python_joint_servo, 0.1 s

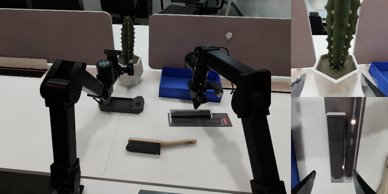R joints 24 130 124 -81 1 108, 412 -116 91, 1 0 -100, -99 -12 -1, 63. L joints -8 110 60 52 0 1, 554 232 186, 99 -13 -3, -13 -99 2, 88. Camera -276 26 698, 75 8 -65, 11 -99 0
right.servo_j([0.419, 2.271, 2.161, -1.411, 0.020, 1.883])
right.gripper.move(0.063)
left.servo_j([-0.132, 1.925, 1.042, 0.900, 0.002, 0.010])
left.gripper.move(0.088)

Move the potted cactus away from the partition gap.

right.servo_j([0.418, 2.301, 2.213, -1.456, 0.013, 1.899])
right.gripper.move(0.062)
left.servo_j([-0.131, 1.937, 1.069, 0.887, 0.010, 0.023])
